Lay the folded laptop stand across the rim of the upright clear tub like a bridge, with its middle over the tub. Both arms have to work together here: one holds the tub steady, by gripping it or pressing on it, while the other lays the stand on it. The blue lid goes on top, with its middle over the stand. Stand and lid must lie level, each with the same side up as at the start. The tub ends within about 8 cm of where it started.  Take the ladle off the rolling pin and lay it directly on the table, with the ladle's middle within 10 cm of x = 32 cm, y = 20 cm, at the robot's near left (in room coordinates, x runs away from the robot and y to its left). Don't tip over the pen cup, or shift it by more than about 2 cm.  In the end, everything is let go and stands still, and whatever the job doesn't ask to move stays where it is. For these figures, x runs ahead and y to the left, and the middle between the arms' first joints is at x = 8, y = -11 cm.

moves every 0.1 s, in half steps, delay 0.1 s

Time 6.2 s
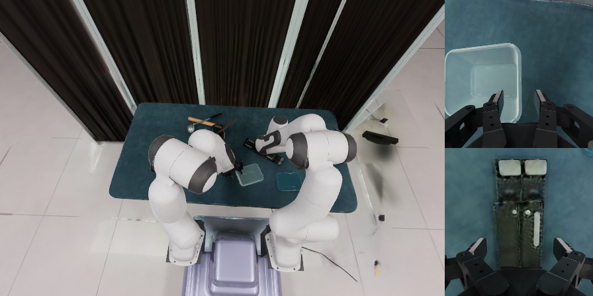C559 R568803419499600500443500418085e577656341 L518796379540590484411534471041e469647325

R500514504 L504502498
R500508504
R500506504
R498506504500502498460 L498500502500498500460
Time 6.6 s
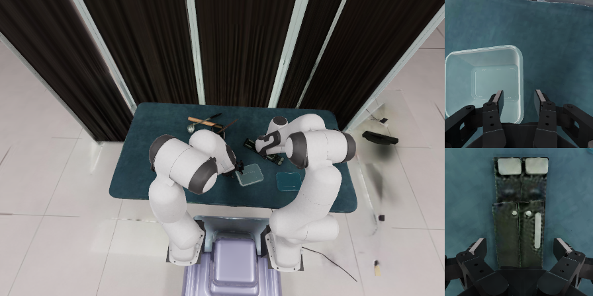C559 R568805419499600500442500418085e577657342 L519796379539590484410534472041e469647325

R498506502500502498460 L498500504500498500460
R498506502500502498460 L498498502500498500463
R498506502500502500460 L498498502498500500472
R500504502500500500460 L500498500498500500482
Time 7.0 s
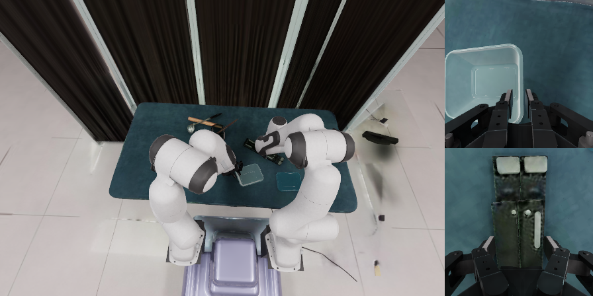C559 R568805419500600500442500419061e577657343 L519796379539591484410534471013e469647325

R500504500500500500460 L500500500498500500492
R500504500500500500460
R500504500500500500460
hold
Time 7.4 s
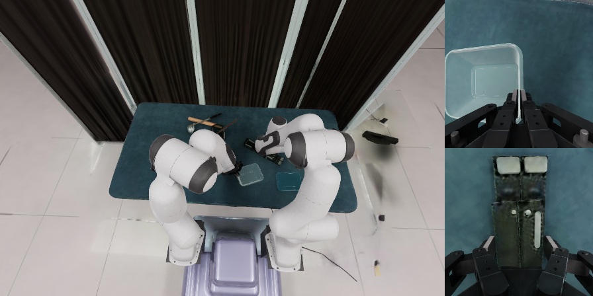C559 R568805419500600500442500419060e576657343 L519796380539591484411534471003e469647325

hold
hold
hold
hold
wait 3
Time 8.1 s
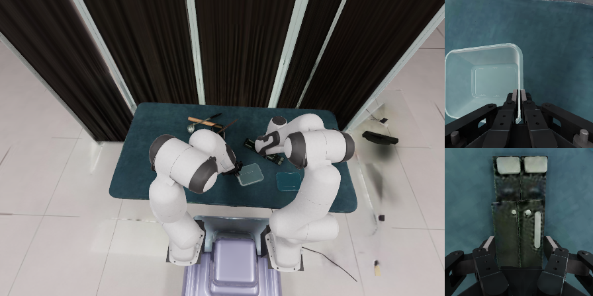C559 R568805419500600500442500419060e576657343 L519796380539590484410534471003e469647325

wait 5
R500480500
R500458500
R491430485500504500490
R482404469498508500490
R468402440498516500490
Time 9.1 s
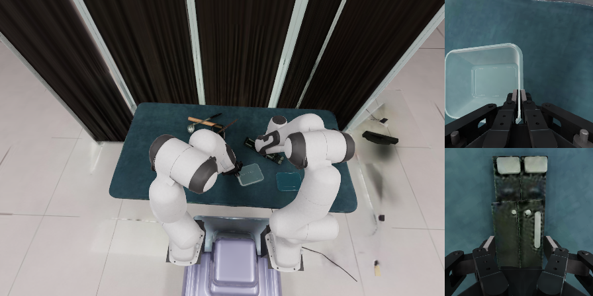C559 R568803420500600501441501419060e576656341 L519796379539590483410534471003e469647325

R455410415498522500490
R448426395498524502490
R445440383496526502490
R447448381496528502490
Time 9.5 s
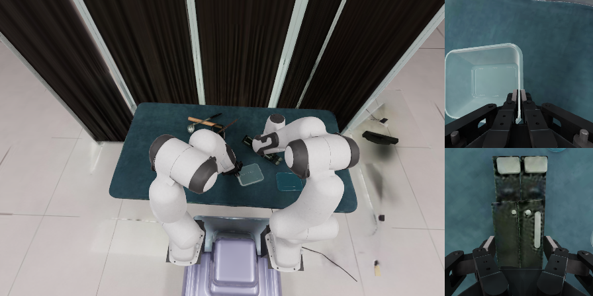C559 R562794414500600501434501425060e574650331 L519796379539590483410534471003e469647325

R451452383498528500490
R466458408498520500490
R467460410500522500490
R464460408500526500490
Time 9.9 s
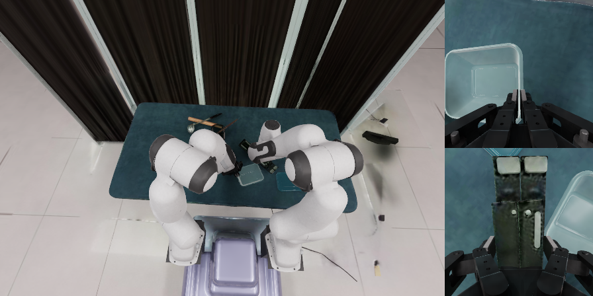C559 R555790401500600500425500434060e571646321 L519796379539590483410534471003e469647325

R458462398500530500490
R467466416500522500490
R467466412500524500490
R467466410500528500490
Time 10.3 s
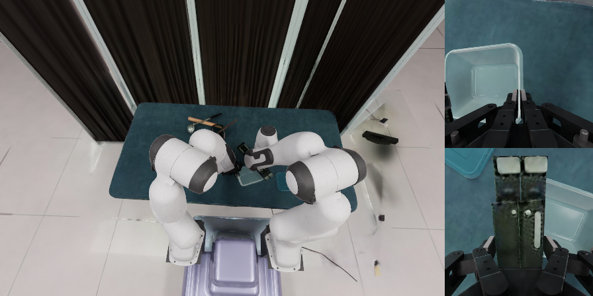C559 R548788391500600500417500444060e570644313 L519796379539590483410534471003e469647325

R464468406500530500490
R473470421500522498490
R482486431500518498490
R491500442500514498490
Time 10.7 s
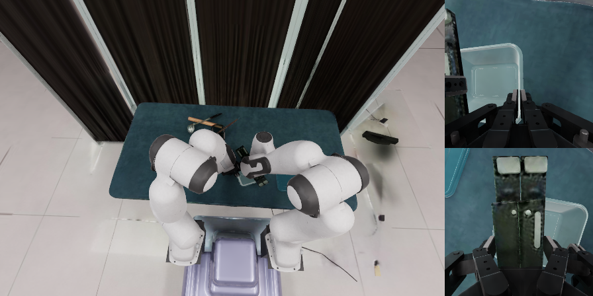C559 R542787382500600500411500455060e568643305 L519796379539590483410534471003e469647325

R493512448500512500490
R493512458500510500490
R496516470502506500490
R499516480
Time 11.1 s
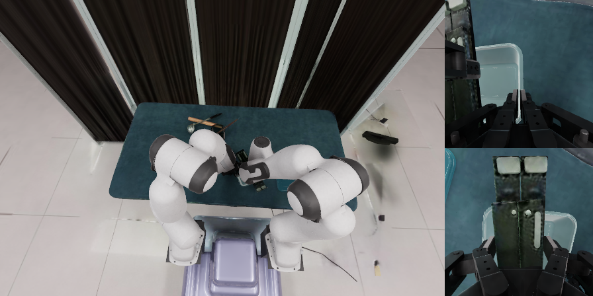C559 R540789377500600499408500460060e568642303 L519796379539590483410534471003e469647325

R501518486
R501516488
R503516490
R504516492
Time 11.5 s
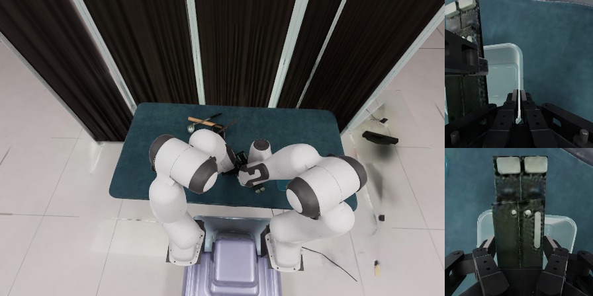C559 R540791375500600500408500461060e567643305 L519796379539590483410534471003e469647325

R506518492
R508514492
R508508492
R508506492
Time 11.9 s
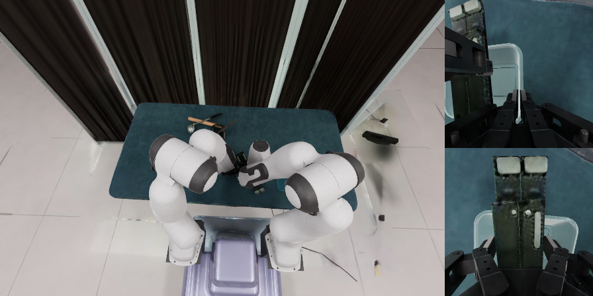C559 R539793375500600500408500461060e567643308 L519796379539590483410534471003e470647325

R508506492
R510506491
R510506491
R510506491
R510506491
R510506491
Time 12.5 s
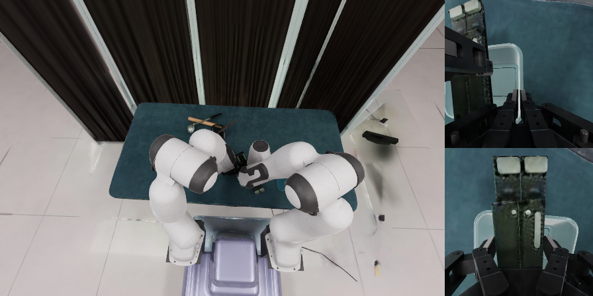C559 R539793375500600500408500461060e567643308 L519796379539590483410533471003e470647325

R506502496500500500521
R502498498500500500521
R502498498500500500521
R502498498500500500514
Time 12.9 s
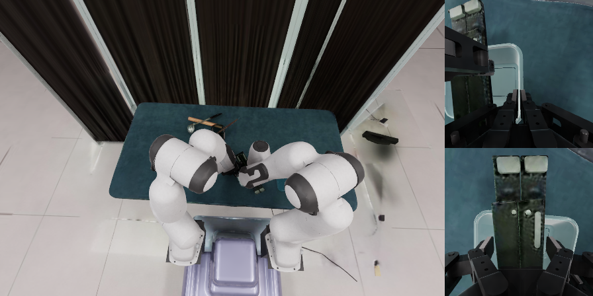C559 R539793375500600500408500461072e567643308 L519796379539590483410534471003e469647325

R504494498
R504492496
R504484496
R504476496
R504464496 L500498498502500500525
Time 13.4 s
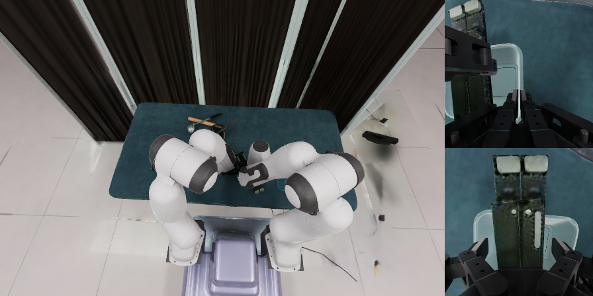C559 R539793376500600501408500461081e567643307 L519796379539590483410534471003e469647325

R504452496 L500498498502500500525
R504440492 L500498500502500500522
R503432490 L502494504502500500513
R517432485496500504500 L495472512
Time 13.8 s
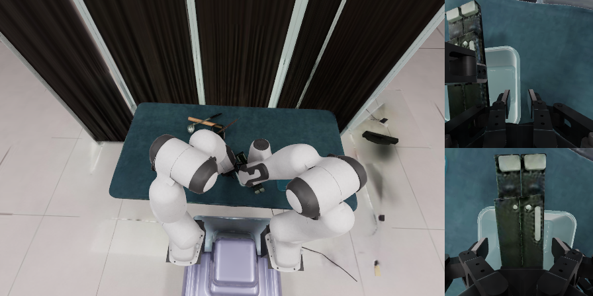C559 R539789377500600501407500463081e567642303 L518797378539590482410533471026e469647325

R533436482496504508500 L485452517
R561454480493510518496 L479434519
R583472475493514524500 L477422515
R584486471494514526500 L478426505
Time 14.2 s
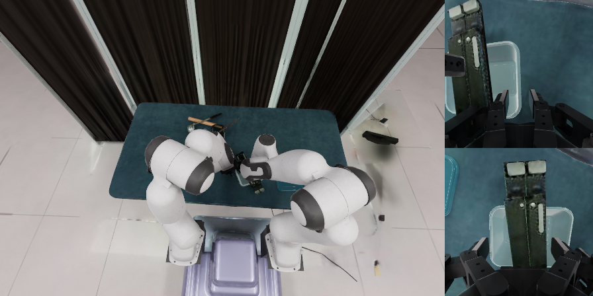C559 R544783378495600500405496468078e570642296 L516792381537591484409532473028e466646323

R586494469494512526500 L490436499496490496500
R584496471494512526500 L502448494494482498500
R587496473494512526500 L511456491494476502500
R563494476495506520500 L511468491494482502500
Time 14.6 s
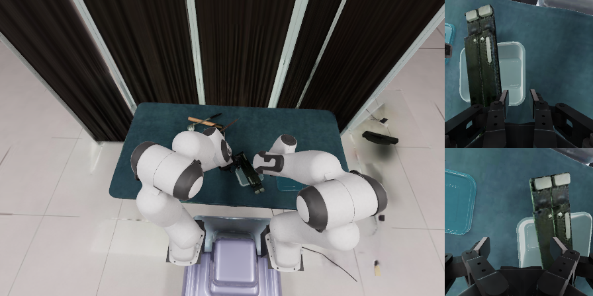C559 R558784376485599499404485478077e574642293 L515784382538591485411532468028e459644318

R561494478497506520500 L521476491494478504500
R561496480497506522500 L530482492494474506500
R571498482497506524500 L538486492494470508500
R555498485497504520500 L532490496498476508500
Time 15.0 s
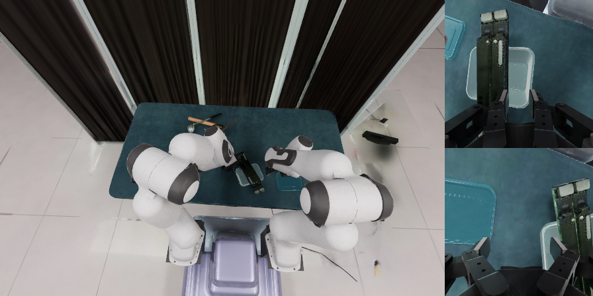C559 R570784375477597498404477484077e577642294 L518781381538591486414529458028e457643315

R557500489497504520495 L534490498498474508500
R560500492497504520495 L538488500498472508500
R570502496497504522500 L542488501496468508500
R554500499497502520500 L536488504498474506500
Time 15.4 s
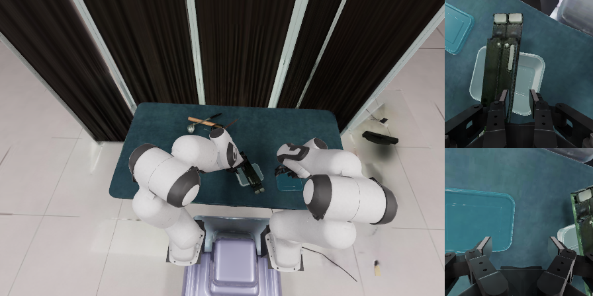C559 R581786373471596499405471490072e579642295 L523780379536593489419525447028e458643314

R558502501497504520500 L538488506498474506500
R560504502497504522500 L542490505498472508500
R572504502499504524500 L548490505499468510500
R554502503499502520500 L540492506498474506500
